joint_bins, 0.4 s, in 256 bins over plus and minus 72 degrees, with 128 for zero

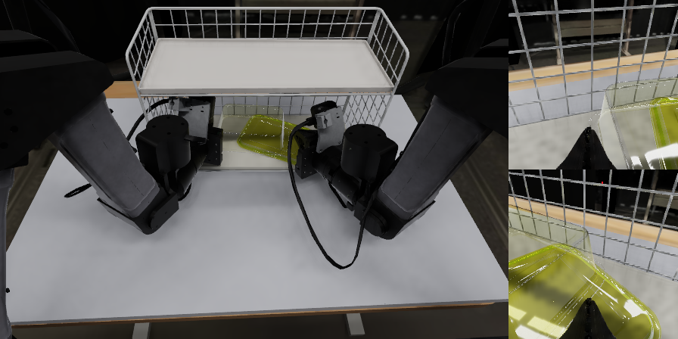R joints 31 124 34 79 5 2, 408 -86 43, 88 42 -20, 43 -90 -1, 0. L joints -32 124 39 75 -16 -2, 432 90 58, 94 -28 -17, -29 -96 -1, 0. Camera -18 31 464, 62 -5 -78, -5 -100 2

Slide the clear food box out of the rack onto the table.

128 128 128 128 128 128 1 128 128 128 128 128 128 0
